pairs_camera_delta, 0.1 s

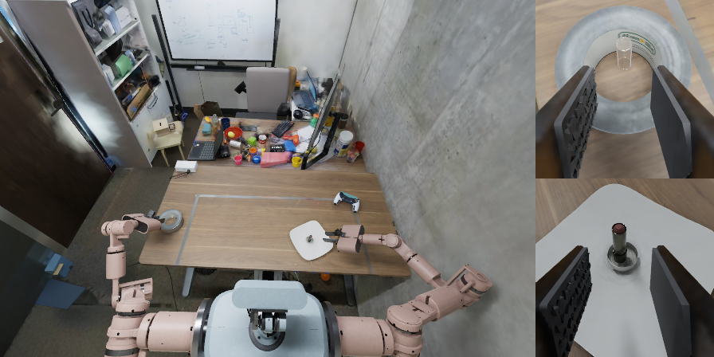R 316 314 1240, -70 13 70, 45 -69 57, 31. L -593 226 1275, 20 6 98, 93 30 -21, 29. Camera 1271, 3 -64 -77

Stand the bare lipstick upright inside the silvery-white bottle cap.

done
